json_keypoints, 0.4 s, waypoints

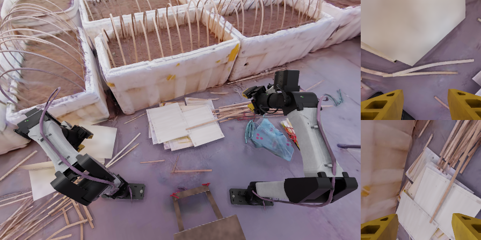R 363 -250 305, 61 29 -73, -51 -57 -65, 50. L 170 466 201, 25 -7 -96, 82 -51 25, 41. Camera -90 45 832, 53 1 -85, 4 -100 2
{"right": {"points": [289.8, -285.0, 393.6, 380.9, -229.9, 328.2, 345.4, -269.6, 282.8]}, "left": {"points": [139.9, 473.8, 317.0, 195.6, 450.0, 209.0, 145.2, 481.2, 193.5]}}

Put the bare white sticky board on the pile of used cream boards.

{"right": {"points": [289.9, -284.9, 393.8, 381.1, -229.8, 328.3, 345.2, -269.8, 282.6]}, "left": {"points": [235.5, 375.7, 279.8, 291.2, 314.6, 187.5, 251.7, 352.9, 159.1]}}
